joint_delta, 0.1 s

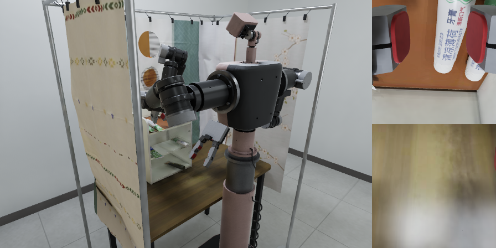R joints -86 96 90 -97 35 99 -85, 297 3 121, 0 66 -75, 100 1 1, 106. L joints -153 -104 -65 98 -1 -132 -33, 475 156 370, 52 2 -85, -4 100 1, 50. Camera -596 848 805, 72 -60 -34, -64 -77 0

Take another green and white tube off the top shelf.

R496499500498501499499501 L518504490504515522520501
